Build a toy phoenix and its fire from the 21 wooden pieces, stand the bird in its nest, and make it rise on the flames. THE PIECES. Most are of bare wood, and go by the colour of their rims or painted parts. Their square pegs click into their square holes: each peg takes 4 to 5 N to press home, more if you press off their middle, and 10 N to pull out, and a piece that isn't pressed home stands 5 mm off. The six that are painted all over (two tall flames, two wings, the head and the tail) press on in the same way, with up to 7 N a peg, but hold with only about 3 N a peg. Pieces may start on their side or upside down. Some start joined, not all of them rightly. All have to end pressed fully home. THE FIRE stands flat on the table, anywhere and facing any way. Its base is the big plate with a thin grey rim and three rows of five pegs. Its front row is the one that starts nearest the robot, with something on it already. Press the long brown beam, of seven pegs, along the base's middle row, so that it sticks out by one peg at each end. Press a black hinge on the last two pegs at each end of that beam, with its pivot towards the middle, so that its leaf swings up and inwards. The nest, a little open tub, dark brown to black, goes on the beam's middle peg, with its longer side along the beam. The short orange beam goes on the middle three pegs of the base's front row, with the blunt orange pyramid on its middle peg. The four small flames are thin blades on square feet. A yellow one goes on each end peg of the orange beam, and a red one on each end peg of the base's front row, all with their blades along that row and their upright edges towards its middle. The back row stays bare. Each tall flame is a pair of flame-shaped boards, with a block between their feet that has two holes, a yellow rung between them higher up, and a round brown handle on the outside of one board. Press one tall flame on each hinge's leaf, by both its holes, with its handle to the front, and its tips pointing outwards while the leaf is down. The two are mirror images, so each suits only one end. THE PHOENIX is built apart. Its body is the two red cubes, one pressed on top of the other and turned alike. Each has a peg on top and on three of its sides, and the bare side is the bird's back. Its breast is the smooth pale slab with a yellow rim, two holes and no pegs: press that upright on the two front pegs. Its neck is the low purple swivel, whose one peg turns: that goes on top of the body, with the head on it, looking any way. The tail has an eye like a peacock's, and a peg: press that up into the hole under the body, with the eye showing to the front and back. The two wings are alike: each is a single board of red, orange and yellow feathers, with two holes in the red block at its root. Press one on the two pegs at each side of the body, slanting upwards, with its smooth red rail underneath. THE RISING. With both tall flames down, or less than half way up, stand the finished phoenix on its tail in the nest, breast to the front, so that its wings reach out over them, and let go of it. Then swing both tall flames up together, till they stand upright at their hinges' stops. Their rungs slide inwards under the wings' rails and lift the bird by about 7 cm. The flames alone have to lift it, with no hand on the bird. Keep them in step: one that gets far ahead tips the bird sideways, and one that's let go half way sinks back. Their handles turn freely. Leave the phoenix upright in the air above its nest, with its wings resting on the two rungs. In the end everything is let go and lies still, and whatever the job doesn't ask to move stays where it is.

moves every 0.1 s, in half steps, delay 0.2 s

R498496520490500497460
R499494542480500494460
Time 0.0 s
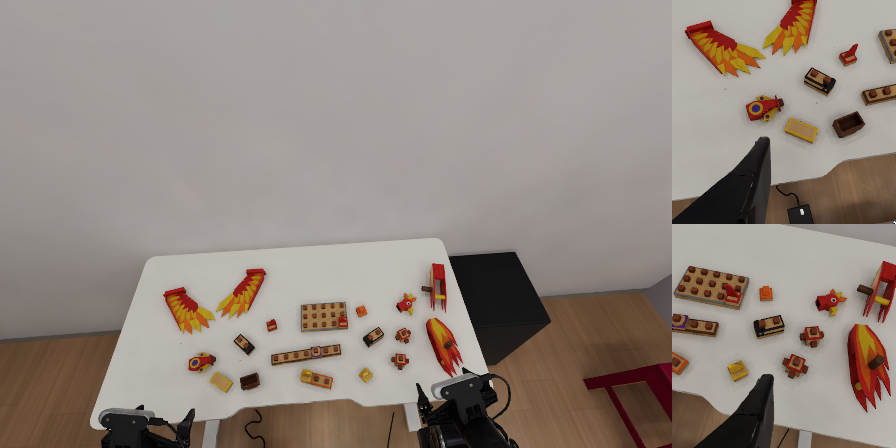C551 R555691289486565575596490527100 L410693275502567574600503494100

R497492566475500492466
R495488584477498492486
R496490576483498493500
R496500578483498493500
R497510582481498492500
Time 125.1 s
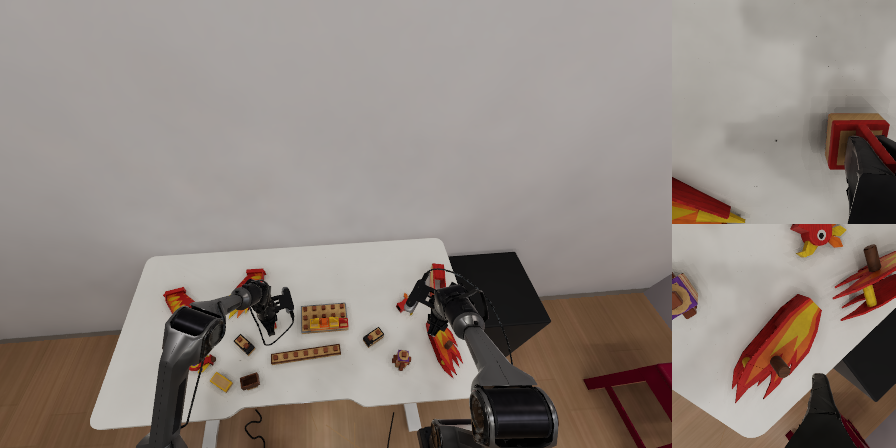C551 R569716339517594528547467582047 L442762351500600501533501406005

R485518537493470489500 L549454494502514498496
R483520537493470489500 L567464491500518498496
R481522537493468489500 L577466490500520500496
R481524539493468489500 L585472487500522500496
R479526540493466487500 L588482483498524502496
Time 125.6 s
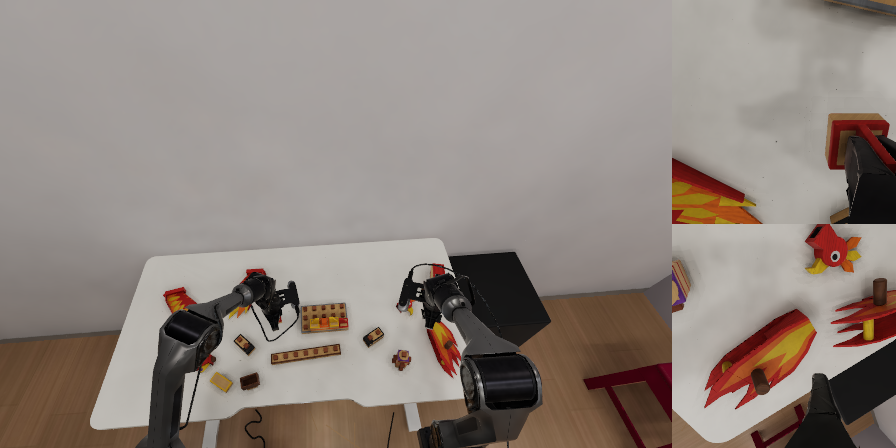C551 R565721345517595525527471592047 L451752351501600503525503403005

R479526538493468487500 L580490480498522502496
R477534540491462487500 L572516480494520504496
R472540544489458487500 L566534481494518506496
R468550546487454485500 L547548486494512504496
R466554545487452485500 L531552486496508504496
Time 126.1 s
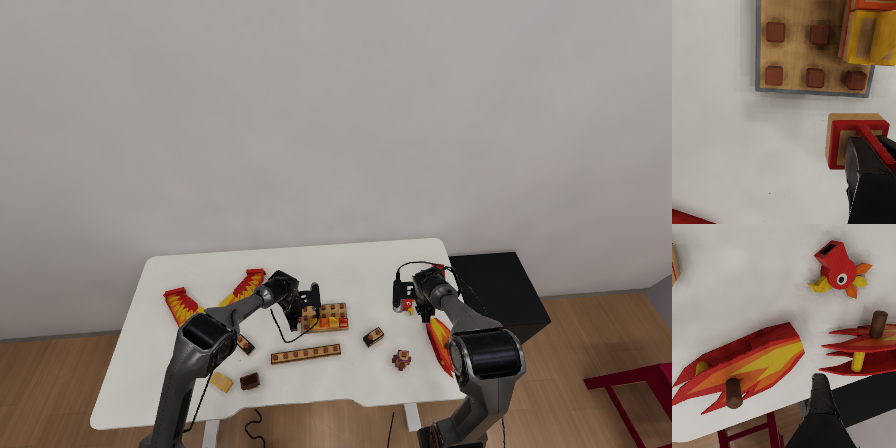C551 R562727352518596523504476597047 L467752350502600503512502401005

R466558543487452485500 L515534491
R467560541487452485500 L508516495
R465568539485452485500 L508502499
R465572537485454487500 L510498501
R474552526491466491500 L510498499
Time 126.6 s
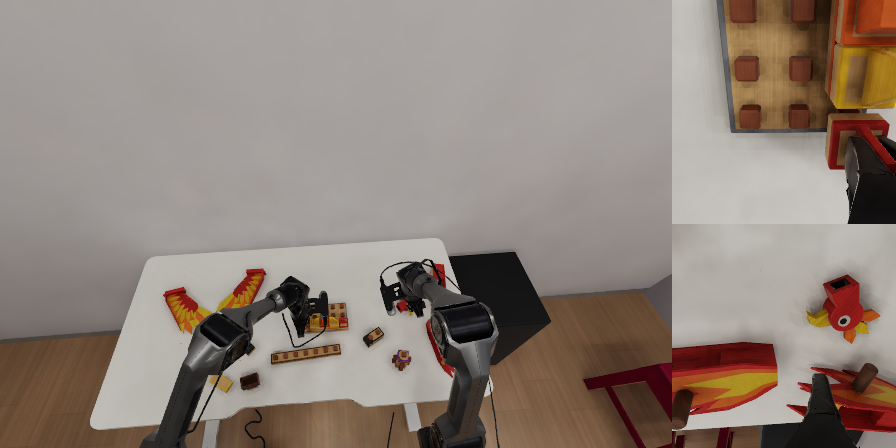C551 R556740359520596518472488595047 L469759348499600499509499400005

R482546521493474491500 L508498499
R486544519493478493500 L506500498
R486546519493480493500 L504500498
R487542515493482493500
R489528511494486496500
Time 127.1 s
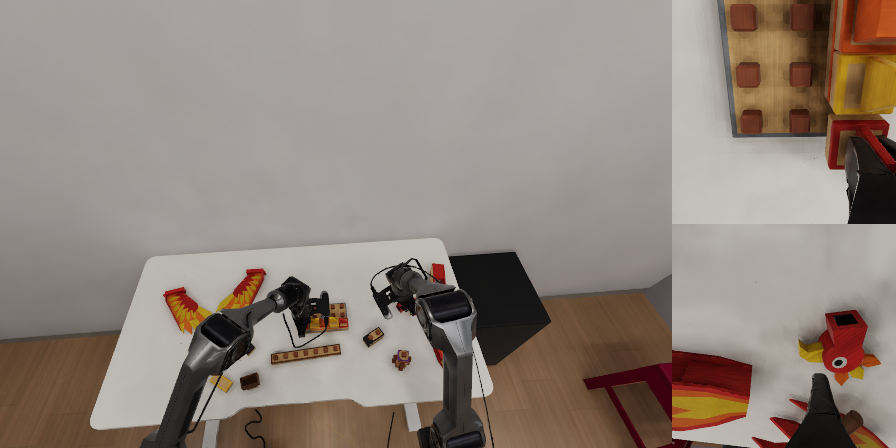C551 R552751363521597515455496589047 L471758348500600500508500400005

R493522511498490496500
R495520510498492496500
R497520510500494498500
R497520508
R499518510
